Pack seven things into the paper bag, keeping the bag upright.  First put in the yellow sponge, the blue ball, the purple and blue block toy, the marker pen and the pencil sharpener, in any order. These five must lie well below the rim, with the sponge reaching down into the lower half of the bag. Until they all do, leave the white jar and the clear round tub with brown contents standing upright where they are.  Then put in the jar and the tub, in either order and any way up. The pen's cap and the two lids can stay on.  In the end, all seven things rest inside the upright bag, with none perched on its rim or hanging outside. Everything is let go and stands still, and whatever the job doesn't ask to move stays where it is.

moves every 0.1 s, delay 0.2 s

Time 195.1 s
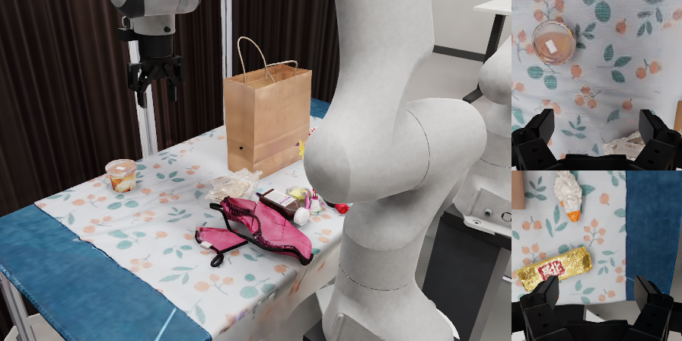C529 R586576565500600501571499571067e648482467 L445599506496600495570506571075e523498425

L458538497502499498500
L465536498502499498500
L472532499502499498500
L483522501
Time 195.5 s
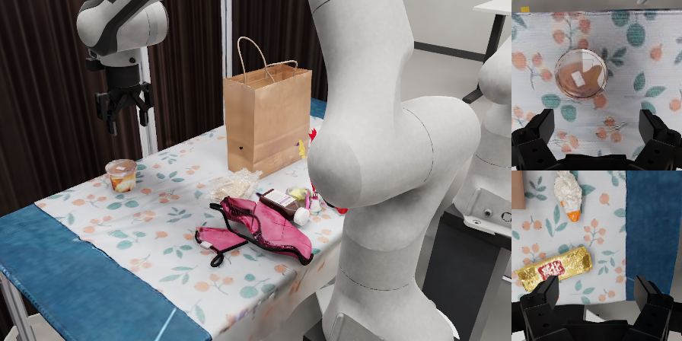C529 R586576565500600501571499571067e648482467 L429613503498600498569503572075e514507431

L490515502
L498506502
L500501502
hold
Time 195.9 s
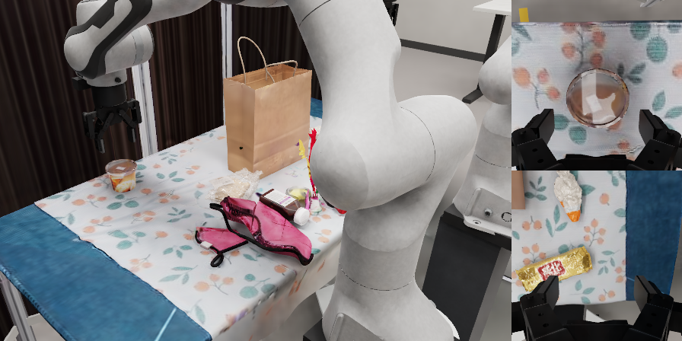C529 R586576565500600501571499571067e648482467 L420623502500600499568501573075e507515434

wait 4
L500511500501499500510
L500522500501499500510
L500535499500499500508
L500539501
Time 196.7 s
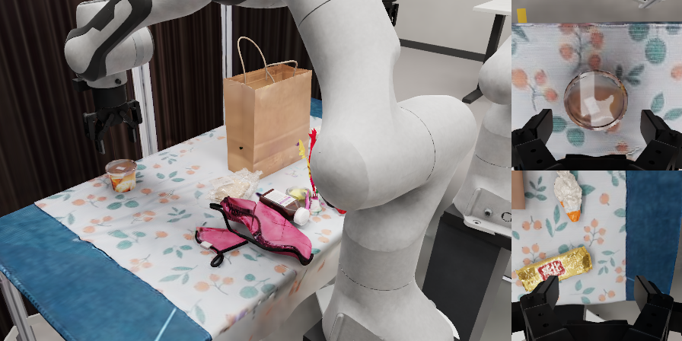C529 R586576565500600501571499571067e648482467 L421625503500600500568500574081e506516434

L500529502
L499520501
L499511500
L499509500
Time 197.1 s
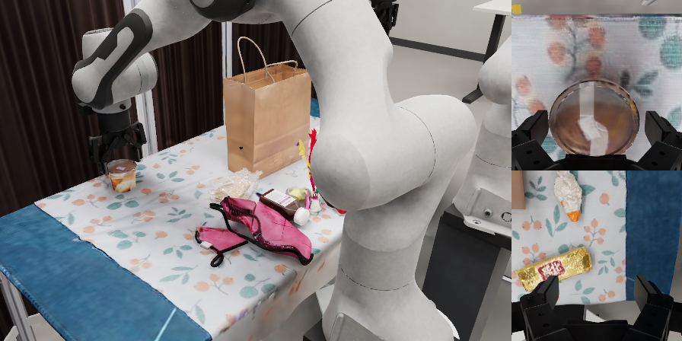C529 R586576565500600501571499571067e648482467 L421639503500600500567500574085e504521437

L499506501
L499502501
hold
hold
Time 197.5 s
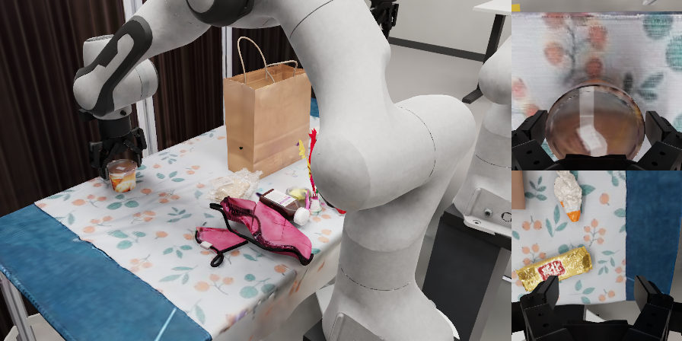C529 R586576565500600501571499571067e648482467 L421642503500600500567500574085e503523438

hold
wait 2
L500500500500500500460
L500500500500500500460
L500500500500500500460
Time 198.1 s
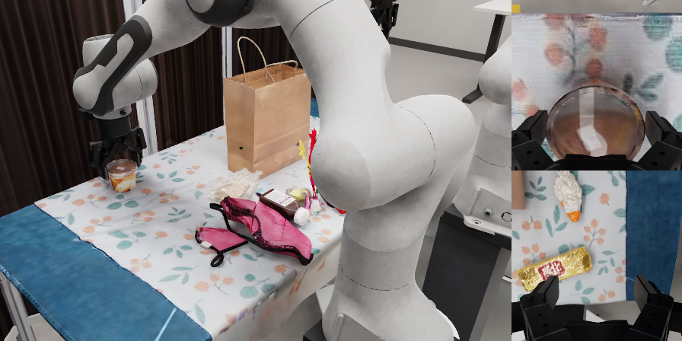C529 R586576565500600501571499571067e648482467 L421642503500600500567500574083e503523438

L500500500500500500460
L500489500500500500460
L500478500500500500460
L511458501501501499490
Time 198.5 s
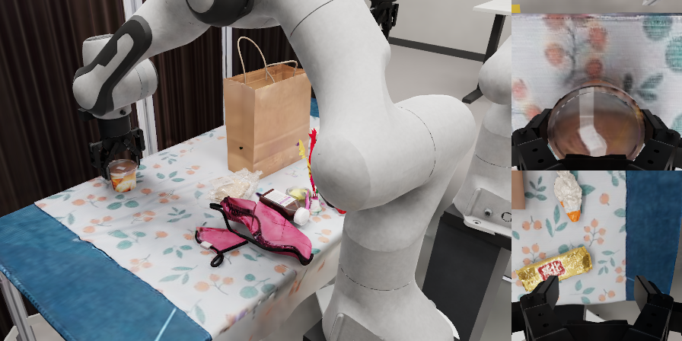C529 R586576565500600501571499571067e648482467 L421642503500600500567500574074e504522437

L522447501502501499490
L537443502503500498490
L543445502503500498490
L546448503503500497490
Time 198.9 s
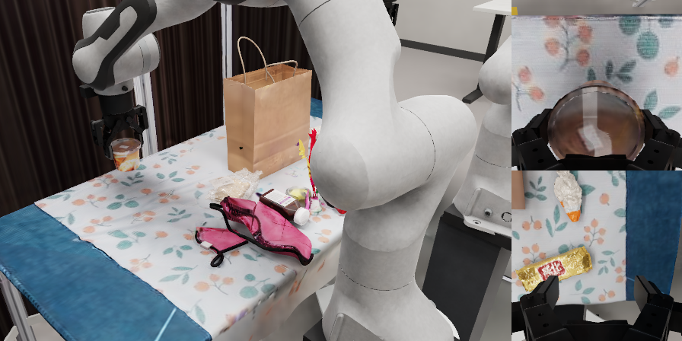C529 R586576565500600501571499571067e648482467 L424628504501600502568498573074e507515434

L547448504504500497490
L549450504504500497490
L550452504504500497490
L551454505504500497490
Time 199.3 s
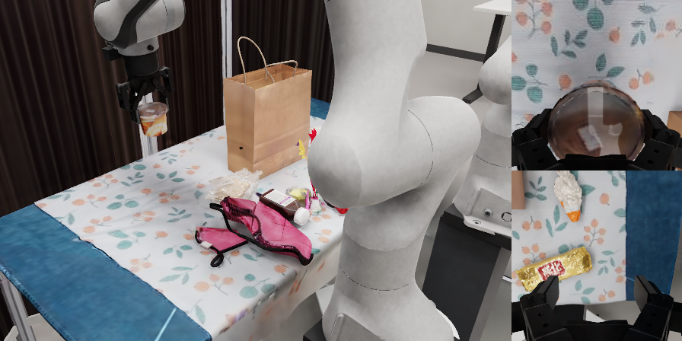C529 R586576565500600501571499571067e648482467 L445602507506599508568490572074e521498422

L551454507505500497490
L553456508505500498490
L555458509505501498490
L558466514505501498490
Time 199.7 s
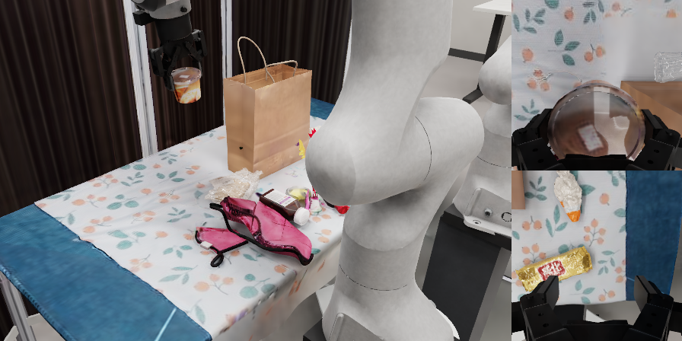C529 R586576565500600501571499571067e648482467 L466582510510598515568482571074e532488411

L559473518505500497490
L557486523505499498490
L554493527505500499490
L542501526505500500490
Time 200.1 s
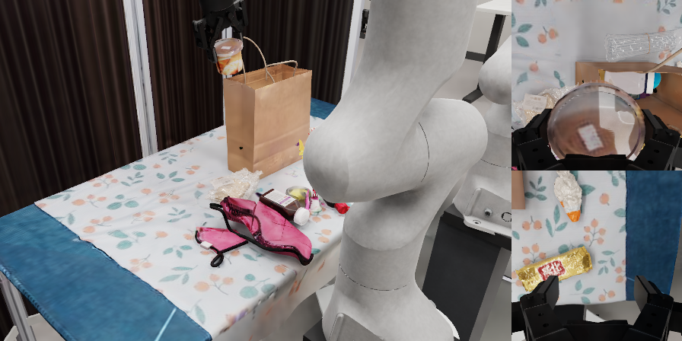C529 R586576565500600501571499571067e648482467 L491569518514597522568474568074e540484402

L531504524504499500490
L516504516
L511504512502500500490
L504500506
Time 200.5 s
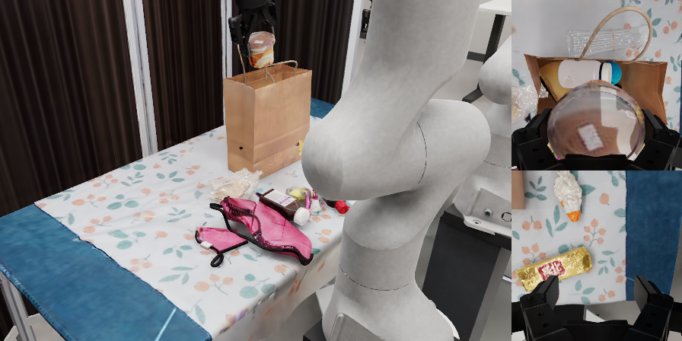C529 R586576565500600501571499571067e648482467 L508569528514595528568470567074e543484402

hold
hold
hold
hold
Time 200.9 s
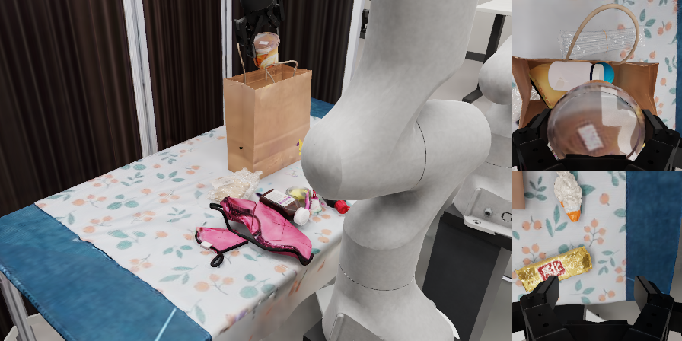C529 R586576565500600501571499571067e648482467 L510570530514595529568469566074e543484404

L500503500494500503490
L502507501487500506490
L503513505480499511490
L503516507477499514490
L500524503477499516490
L499528502480499515490
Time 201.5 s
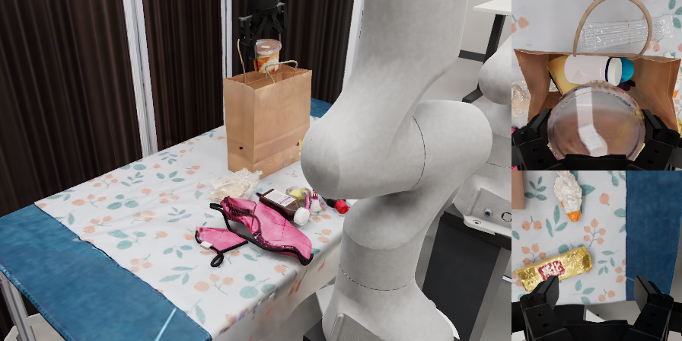C529 R586576565500600501571499571067e648482467 L511574530504599509571491570074e542487411

L496535498485499513490
L494539495489499512490
L492534494494500508490
L492527494497500504490
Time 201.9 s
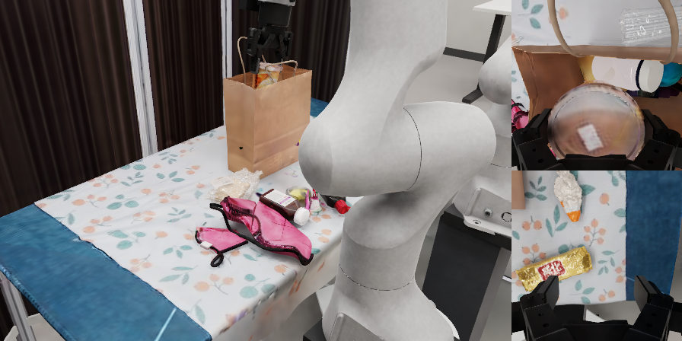C529 R586576565500600501571499571067e648482467 L510588530484597482569524569074e541494426

L493517496
L495512496
L499506499
hold
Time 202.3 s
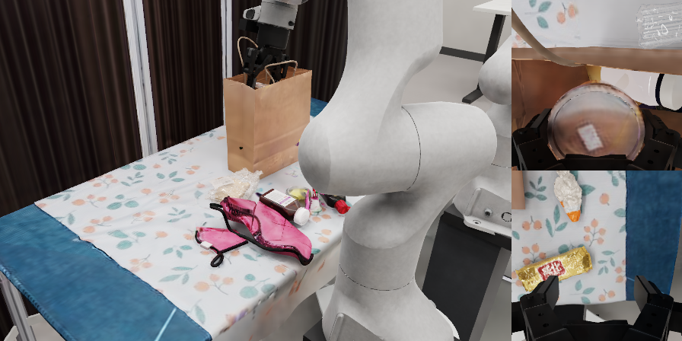C529 R586576565500600501571499571067e648482467 L508598527480595478567530568074e541496430

hold
hold
hold
hold
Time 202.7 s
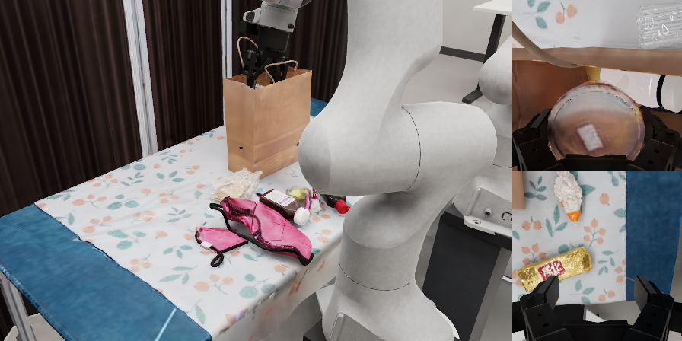C529 R586576565500600501571499571067e648482467 L508599527479595478567530568074e541496430

L500500500499500501514
L500499500499500501511
L501499501500500500511
L500499500500500500506
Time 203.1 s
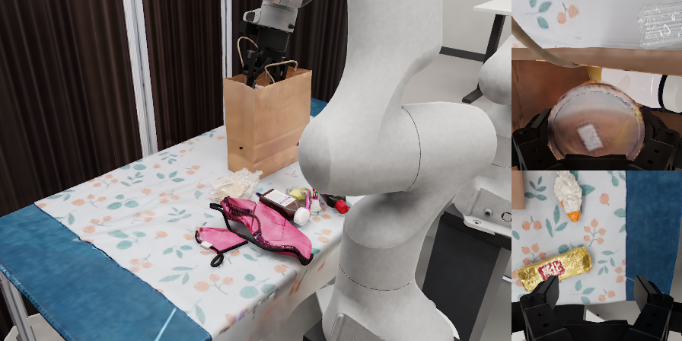C529 R586576565500600501571499571067e648482467 L507599527478595478567531568076e541496430

L502490502
L505478505
L510457509
L514445510
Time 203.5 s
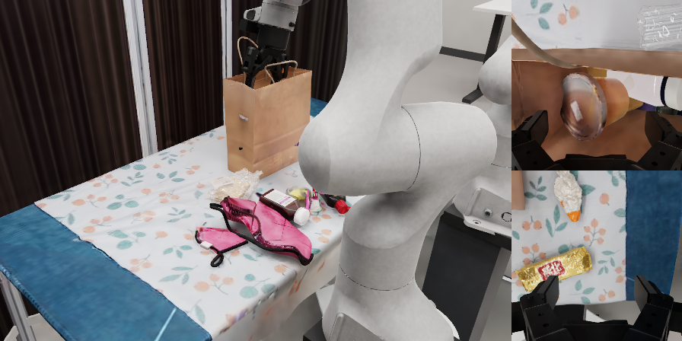C529 R586576565500600501571499571067e648482467 L507598528478595478567531568085e541496430

L504440503505500494500
L493443494511500488500
L482456485513500485500
L484467484512501487500
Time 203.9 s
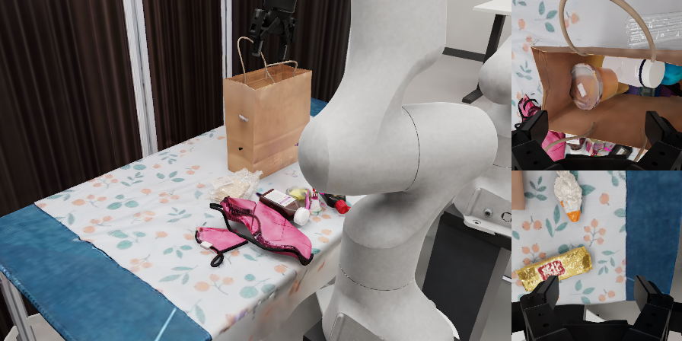C529 R586576565500600501571499571067e648482467 L511574532483597483568524569085e542494426

L495484493508501492500
L497490496505500495500
L499496498502500498500
hold
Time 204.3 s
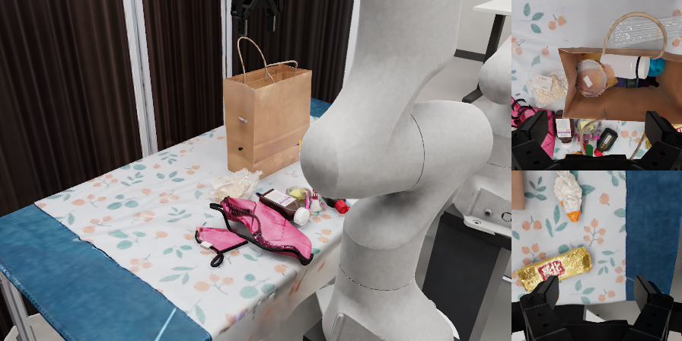C529 R586576565500600501571499571067e648482467 L505561527498600498570503571085e541487413

hold
hold
hold
hold
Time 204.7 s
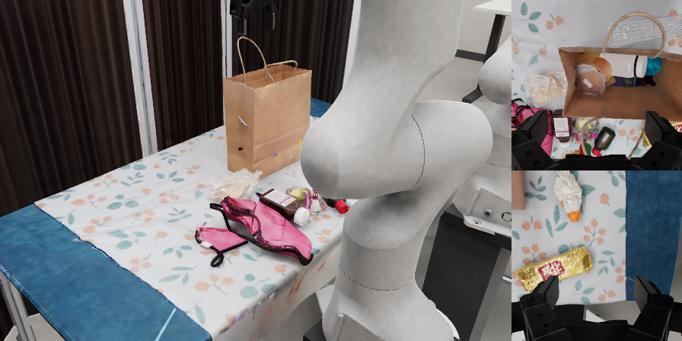C529 R586576565500600501571499571067e648482467 L505560526500600499570501571085e541487412

hold
hold
hold
hold
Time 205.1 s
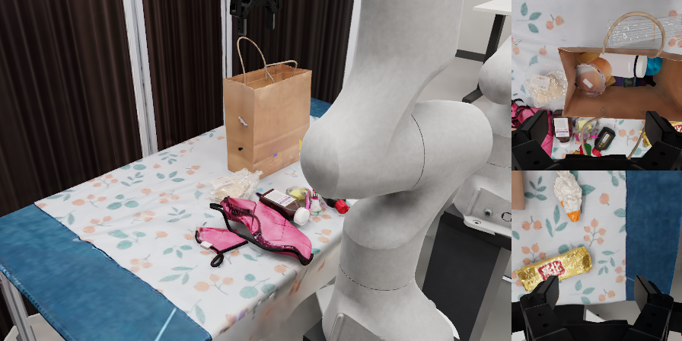C529 R586576565500600501571499571067e648482467 L505560526500600499570501571085e541487412

hold
hold
hold
hold
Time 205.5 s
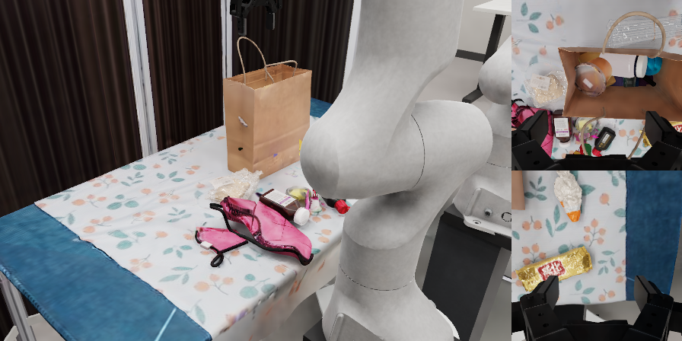C529 R586576565500600501571499571067e648482467 L505560526500600499570501571085e541487412

hold
hold
hold
hold
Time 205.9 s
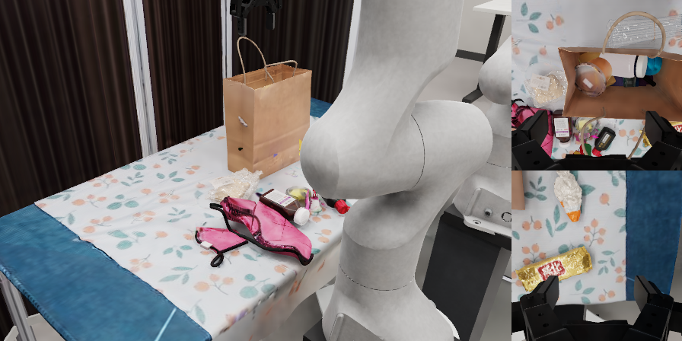C529 R586576565500600501571499571067e648482467 L505560526500600499570501571085e541487412

done
